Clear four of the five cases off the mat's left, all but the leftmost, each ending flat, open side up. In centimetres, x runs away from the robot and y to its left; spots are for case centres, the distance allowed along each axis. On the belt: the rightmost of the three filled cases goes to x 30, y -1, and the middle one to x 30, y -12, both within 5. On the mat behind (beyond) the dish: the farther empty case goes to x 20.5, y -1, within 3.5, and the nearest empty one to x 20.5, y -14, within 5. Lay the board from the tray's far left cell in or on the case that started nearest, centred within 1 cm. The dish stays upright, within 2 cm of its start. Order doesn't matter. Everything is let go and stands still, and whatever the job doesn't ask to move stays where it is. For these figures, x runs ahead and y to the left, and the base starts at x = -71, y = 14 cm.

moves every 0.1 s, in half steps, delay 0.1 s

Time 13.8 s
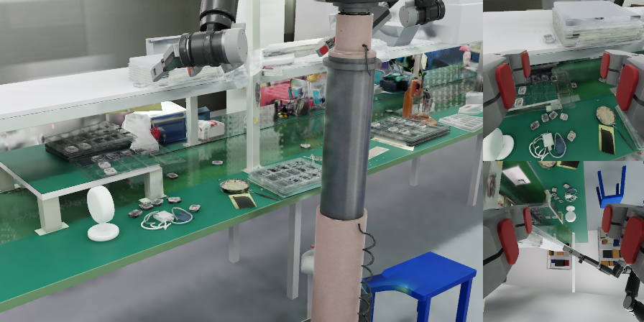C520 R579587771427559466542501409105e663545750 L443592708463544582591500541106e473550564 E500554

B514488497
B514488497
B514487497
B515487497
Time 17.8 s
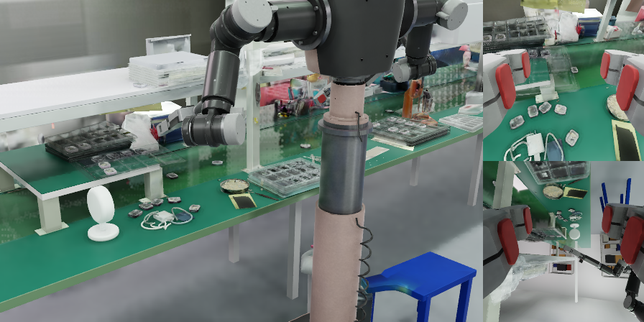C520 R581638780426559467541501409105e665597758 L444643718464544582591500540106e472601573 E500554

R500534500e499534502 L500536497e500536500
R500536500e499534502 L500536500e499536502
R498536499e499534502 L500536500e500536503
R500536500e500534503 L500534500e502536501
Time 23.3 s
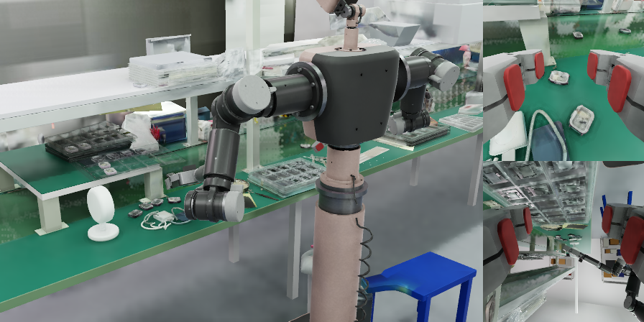C520 R581686780426559467541501409105e665644758 L443694720467542585593499536059e475649573 E500554

L473546525510514507500
L474536509504506505500
L480540498500502500500
L490532507503506500500
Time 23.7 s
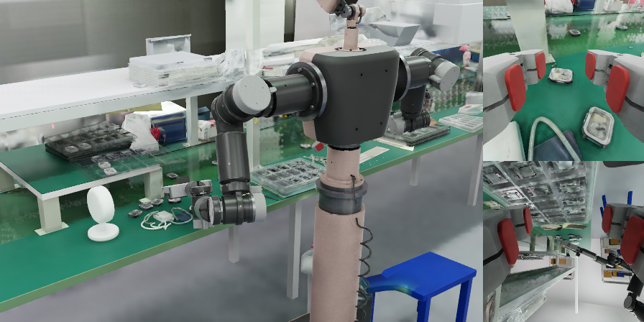C520 R581686780426559467541501409105e665644758 L441703724475537589596501527064e489653577 E500554

L494514508505500496500e548514539
L492502501
hold
hold
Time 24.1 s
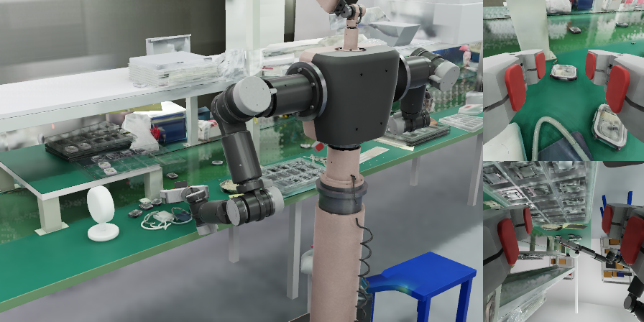C520 R581686780426559467541501409105e665644758 L439705724474536590596500528063e498656583 E500554

hold
hold
hold
hold
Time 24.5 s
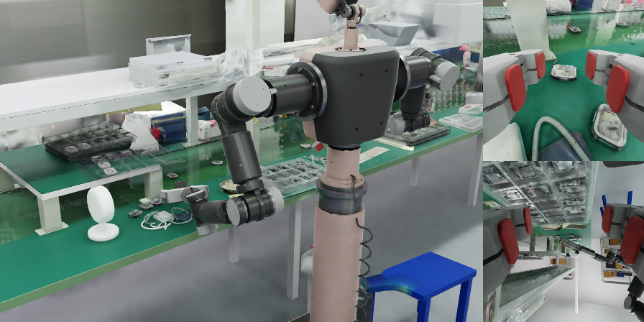C520 R581686780426559467541501409105e665644758 L439705724474536590596500528063e498656583 E500554

hold
hold
hold
hold
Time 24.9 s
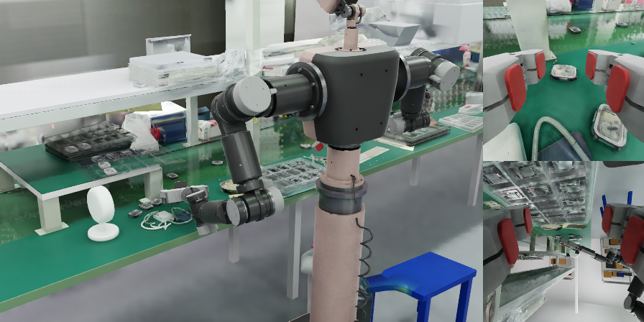C520 R581686780426559467541501409105e665644758 L439705724474536590596500528063e498656583 E500554

hold
hold
hold
hold
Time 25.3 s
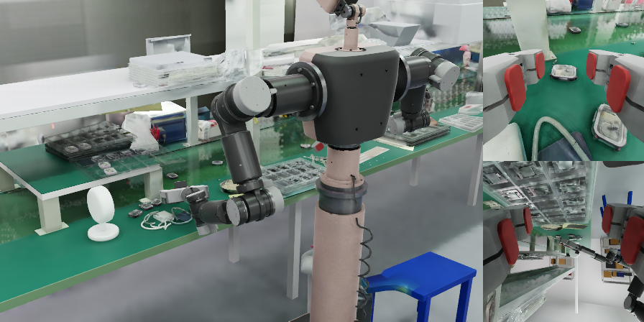C520 R581686780426559467541501409105e665644758 L439705724474536590596500528064e498656583 E500554

hold
hold
hold
hold
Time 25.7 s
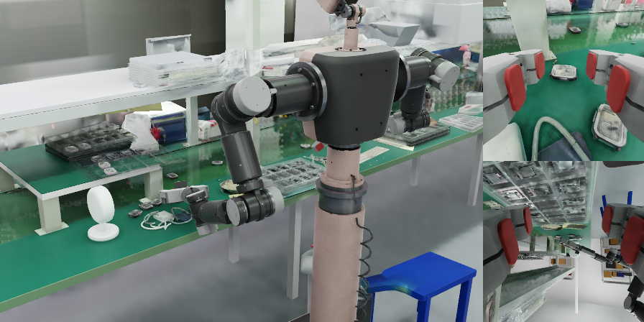C520 R581686780426559467541501409105e665644758 L439705724474536590596500528065e498656583 E500554

hold
hold
hold
hold
